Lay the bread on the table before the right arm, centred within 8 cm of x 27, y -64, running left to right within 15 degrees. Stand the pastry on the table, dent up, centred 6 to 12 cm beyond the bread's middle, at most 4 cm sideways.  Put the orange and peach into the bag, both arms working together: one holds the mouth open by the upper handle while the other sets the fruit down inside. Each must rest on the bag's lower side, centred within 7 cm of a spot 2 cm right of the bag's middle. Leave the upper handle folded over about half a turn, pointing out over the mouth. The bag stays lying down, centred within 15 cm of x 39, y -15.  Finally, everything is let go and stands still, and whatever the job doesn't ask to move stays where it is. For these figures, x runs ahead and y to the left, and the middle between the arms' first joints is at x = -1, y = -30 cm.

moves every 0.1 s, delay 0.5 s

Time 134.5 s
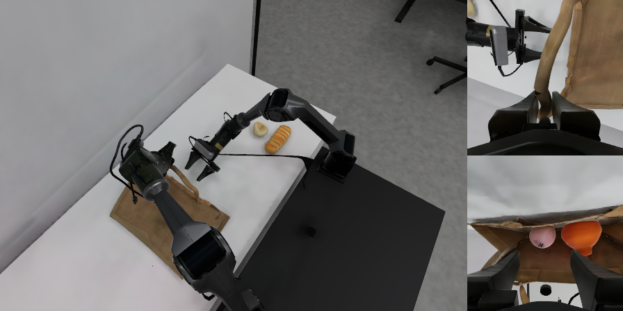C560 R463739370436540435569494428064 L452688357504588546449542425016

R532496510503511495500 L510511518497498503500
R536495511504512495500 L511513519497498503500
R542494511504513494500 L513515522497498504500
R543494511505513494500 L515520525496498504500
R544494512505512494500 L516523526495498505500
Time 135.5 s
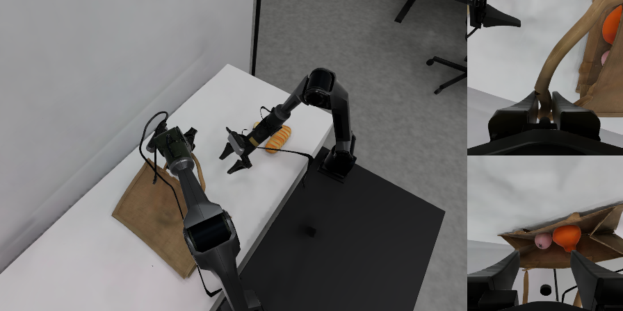C560 R494730376428558461543491410064 L464695372497592539450532419016

R517501505501505498500 L505523511496499504500
R517501504501504498500 L505523511496499504500
R513502504501504498500 L504518508497500504500
R512502504501503498500 L503516506498500503500
R511503503501503498500 L502515505498500503500
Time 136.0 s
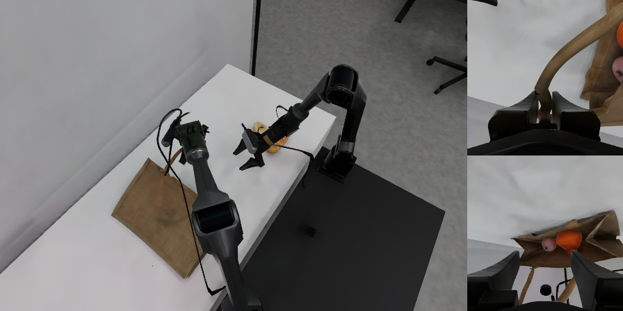C560 R506727378427562472533496406064 L469704380490594533451525417016

R511503503500503498500 L502515505498500503500
R511503503500503498500 L502515505498500503500
R510503502500503498500 L501513504498500503500
R511503503500503498500 L500511503
R512503503501503498500 L500509502
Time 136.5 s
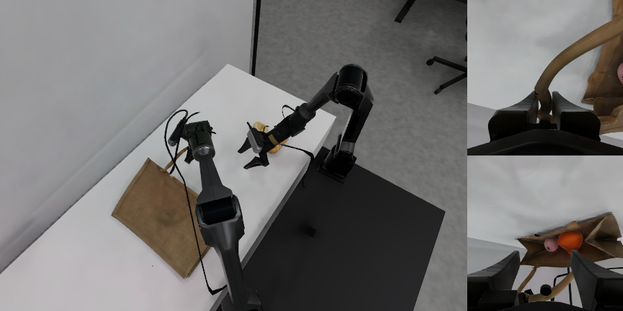C560 R510726379426563476530498405064 L471710383487594530451520415016

R511503502500503498500 L500508501
R508504502 L499507501
R506504502 L499507501
R505504501 L499507501
R505504501 L499506501
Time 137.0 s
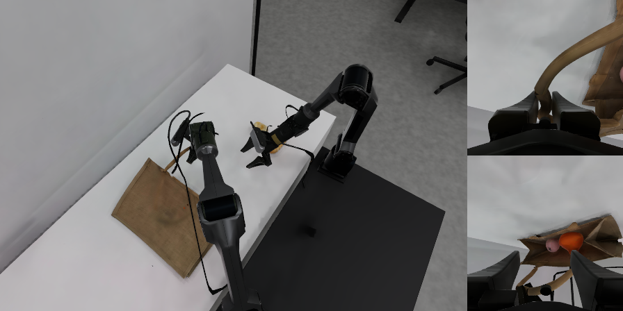C560 R512725379426564478528499404064 L472713385485594529451518415016

R505505501 L499505500
R504504501 L499504500
R502502501 L499502499
hold
hold
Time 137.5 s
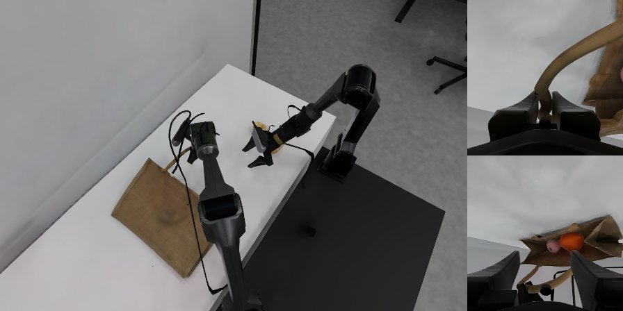C560 R513725380426564479527499404064 L472713385484594529451518415016

hold
L500501499499500500535
L500501499499500500535
L503487493501501500522
L506473488503501500500
L505460477504500501500
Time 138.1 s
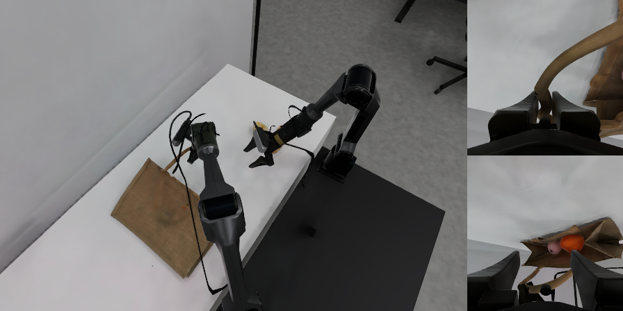C560 R514726380427565480525498403064 L472714385483594529451517415016

L504452471505500501500
L500452464505499501500
L496455459505497501500
L494459457505496501500
L492461457505496501500
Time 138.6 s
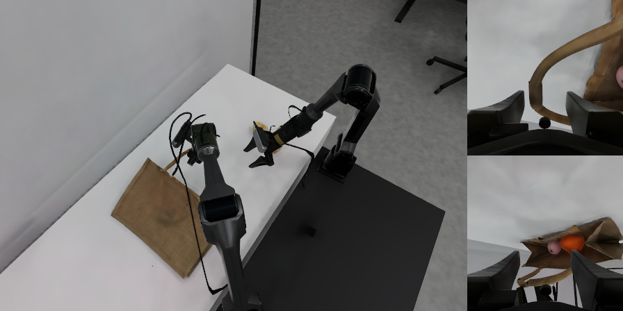C560 R514726380427565480525498403064 L473712382483595528451517415050

L495472472504497501500
L498484486503499500500
L501494495
L501498497
L501497498
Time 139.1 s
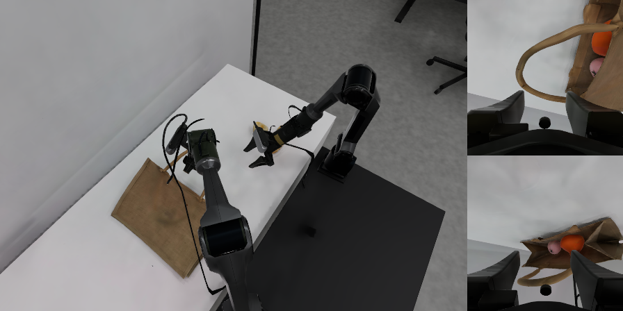C560 R514726380427565480525498403064 L472695367481593533453521414050

L501496499
L502497499
L501497500
L501499500
hold
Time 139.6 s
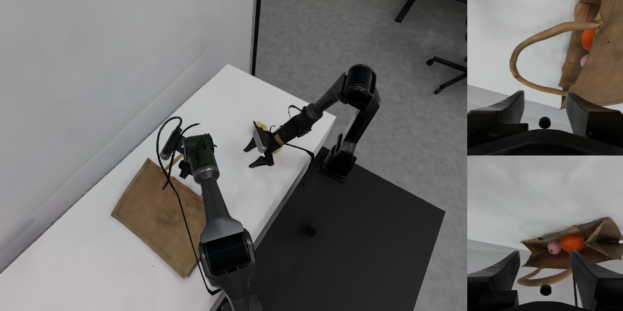C560 R514726380427565480525498403064 L471690362480592534454522414050

hold
hold
hold
hold
hold
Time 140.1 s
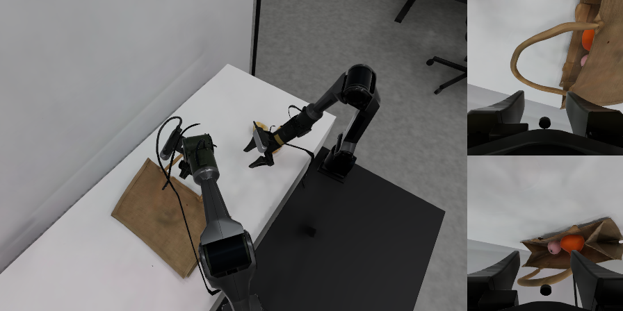C560 R514726380427565480525498403064 L471689361480592535454523414050

hold
hold
hold
hold
hold
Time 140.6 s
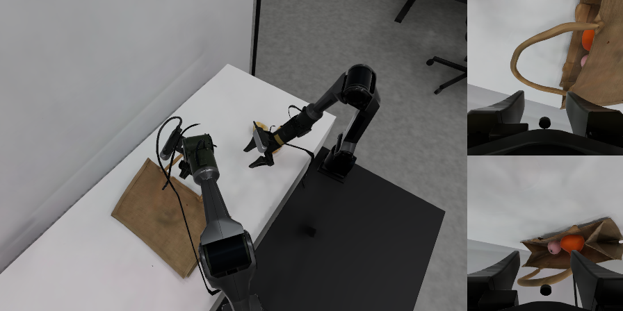C560 R514726380427565480525498403064 L471689361480592535454523414050

hold
hold
hold
hold
hold
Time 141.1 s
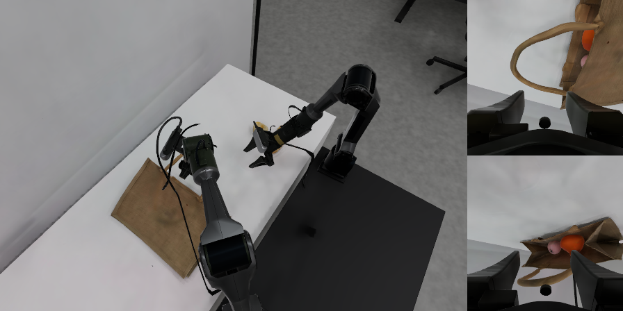C560 R514726380427565480525498403065 L471689361480592535454523414050

done
